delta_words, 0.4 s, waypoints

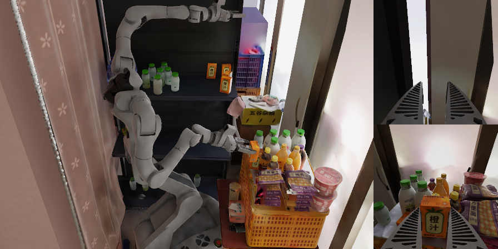R 357 1124 1417, 92 38 12, 13 0 -99, 63. L 326 575 2033, 84 16 52, 53 0 -85, 58. Camera 1661, 0 56 83, 100 0 0

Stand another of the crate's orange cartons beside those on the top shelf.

R left 29 up 73 away 84 ccw 24 close 40 L right 0 open 1
